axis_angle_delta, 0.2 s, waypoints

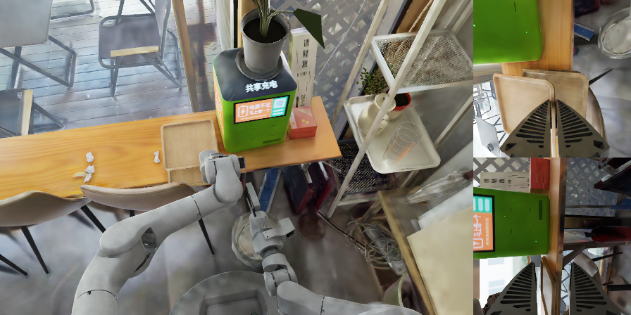R 507 -120 49, 95 8 -29, -29 -2 -96, 66. L 622 14 92, 51 13 -85, -86 2 -51, 9. Camera 47 7 1182, 47 -8 -88, -17 -99 0

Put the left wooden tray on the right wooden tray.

right rotation: 0.37 0.93 -0.08 0.1; gripper: 6.8
left position: -2.0 -0.2 -1.0; rotation: 0.08 0.86 0.50 0.3; gripper: 0.0
